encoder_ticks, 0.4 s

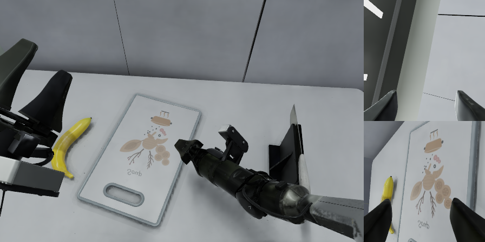R joints 43 110 -49 -4 -26 67, 348 28 116, 61 62 -49, -3 -61 -80, 55. L joints -32 38 -35 -20 -21 108, 239 187 477, 86 -38 34, 29 -20 -94, 56. Camera 18 8 710, 57 6 -82, 10 -99 0
2540,3295,1495,2004,1753,2815,55,1687,2479,1645,1820,1810,3281,56

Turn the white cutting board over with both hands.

2531,3282,1500,2003,1818,2796,54,1687,2479,1645,1820,1810,3281,56
